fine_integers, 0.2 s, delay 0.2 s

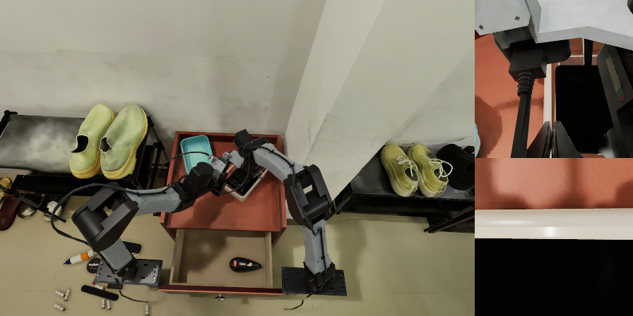R 347 -59 404, -1 18 -98, 80 -59 -11, 90. L 342 12 451, 65 -51 -56, -58 -81 8, 4. Camera -103 -37 1345, 50 0 -86, 5 -100 2
34741,-5851,40390,-26569,-13343,-1125,9017,34173,1247,45093,24024,-7169,12293,373

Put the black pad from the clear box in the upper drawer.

35378,-6363,40689,-26950,-13433,-1731,4986,34300,1213,45285,24002,-7004,12417,0
